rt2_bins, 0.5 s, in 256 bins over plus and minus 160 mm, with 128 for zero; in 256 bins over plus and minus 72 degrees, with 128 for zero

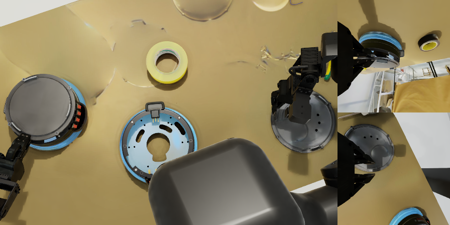R 207 -342 59, -35 21 -91, 53 85 0, 31. L 368 398 105, 72 -48 -50, 42 -29 86, 8. Camera 151 38 1180, 14 -5 -99, -33 -94 0

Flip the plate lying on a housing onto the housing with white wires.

0 128 128 128 128 128 128 180 127 128 127 128 129 128 255
